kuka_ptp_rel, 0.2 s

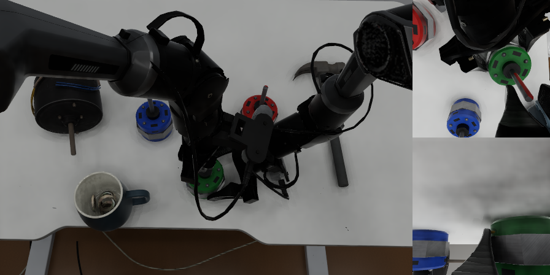R joints 20 149 -65 92 50 9, 260 -20 22, -14 74 -66, -98 -19 0, 70. L joints -51 122 -71 1 40 55, 256 -3 123, -2 1 -100, -96 28 2, 30. Camera 4 -7 685, 45 0 -89, 1 -100 1

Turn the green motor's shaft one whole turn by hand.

R: GRIP(58.0)
L: PTP_REL {A1 -1.14, A2 0.43, A3 -0.71, A4 1.99, A5 0.10, A6 -24.93}
L: GRIP(29.7)
